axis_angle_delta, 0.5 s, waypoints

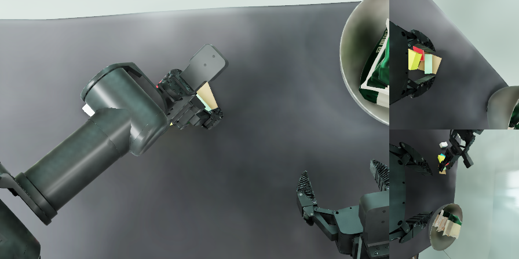R 268 -235 210, 81 9 -58, 13 -99 2, 105. L 438 -21 33, 28 -33 -90, -78 -63 -1, 77. Camera 153 6 1215, 18 -1 -98, -5 -100 0

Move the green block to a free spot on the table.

left position: 0.1 0.1 -1.4; rotation: -0.33 0.91 0.26 0.1; gripper: 7.6
